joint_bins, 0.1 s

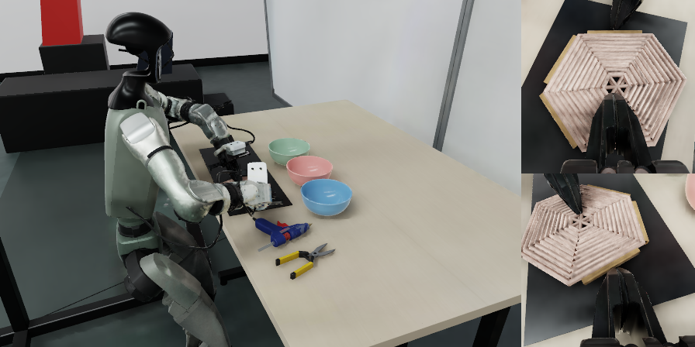R joints -36 -58 47 -1 37 10 41, 272 -65 13, 19 79 -59, 97 -23 1, 0. L joints -45 58 -48 -27 -49 49 -16, 246 30 23, 25 -64 -73, -94 -34 -3, 0. Camera 7 -1029 628, 24 85 -47, 96 -28 -1

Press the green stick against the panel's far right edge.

128 128 128 128 128 128 127 0 128 128 128 128 129 127 128 0
